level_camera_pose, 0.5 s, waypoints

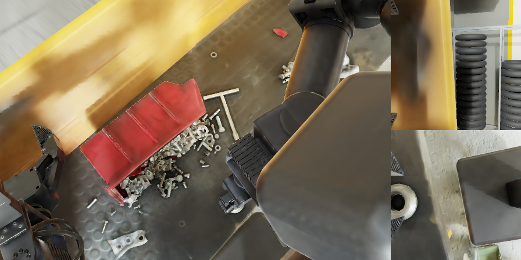R 99 755 156, 1 100 0, -84 1 -54, 47. L -318 518 207, -52 28 81, 84 -2 55, 103. Camera 789, 0 92 40, 100 0 0
R525689289501600500416501446047 L420630302448528581584498555103

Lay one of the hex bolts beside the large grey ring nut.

R523686311500600501438501421041
